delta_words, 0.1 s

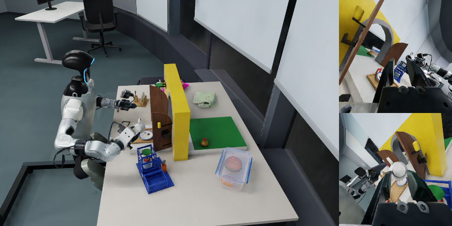R -153 694 868, 53 -1 85, 70 57 -43, 30. L -199 733 1134, 70 -35 -62, -70 -52 -49, 24. Camera 909, 0 57 82, 100 0 0

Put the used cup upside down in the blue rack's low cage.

R right 16 down 8 near 28 tipnear 10 cw 6 tipleft 4 close 30 L left 2 down 10 away 29 tipaway 3 ccw 10 tipleft 5
